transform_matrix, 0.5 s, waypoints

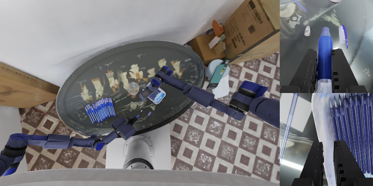R 409 -56 58, -3 10 -99, 66 -75 -10, 7. L 227 30 57, 56 -70 -44, -51 -71 49, 9. Base. Head 0 76. Camera 216 0 932, 22 0 -97, 2 -100 0
right matrix: 0.754 0.656 -0.028 0.409 0.655 -0.749 0.103 -0.056 0.046 -0.096 -0.994 0.058; gripper: 0.007
left matrix: 0.659 -0.505 0.557 0.227 0.051 -0.709 -0.703 0.030 0.750 0.492 -0.442 0.057; gripper: 0.009
base: 0.000 0.000 0.000
head: -0.001 1.324

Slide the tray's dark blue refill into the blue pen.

right matrix: 0.702 0.712 0.001 0.415 0.712 -0.701 0.040 -0.061 0.029 -0.028 -0.999 0.055; gripper: 0.006
left matrix: 0.659 -0.505 0.557 0.227 0.051 -0.710 -0.703 0.031 0.750 0.492 -0.442 0.057; gripper: 0.000
base: 0.000 0.000 0.001
